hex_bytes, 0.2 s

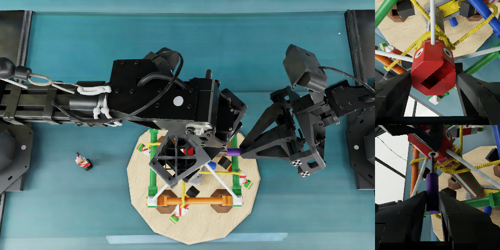R 101 529 114, -83 48 -29, -1 51 86, 12. L 18 517 108, 0 100 0, 70 0 71, 42. Camera 775, 1 96 28, 100 -1 0

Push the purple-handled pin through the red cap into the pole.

7FE7FD8038057FA801FFF8008008008008008008C0
